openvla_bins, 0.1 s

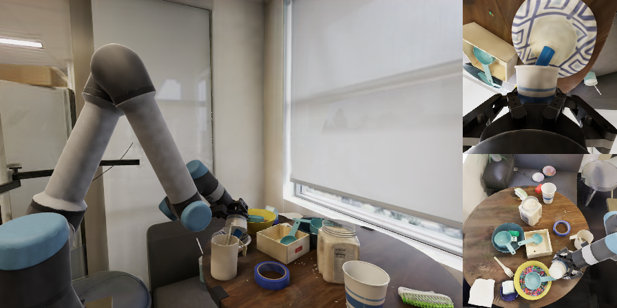R 24 248 868, 51 69 51, -85 29 45, 68. Camera 409, -1 -100 -8

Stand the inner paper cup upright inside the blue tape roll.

129 125 129 128 128 128 204
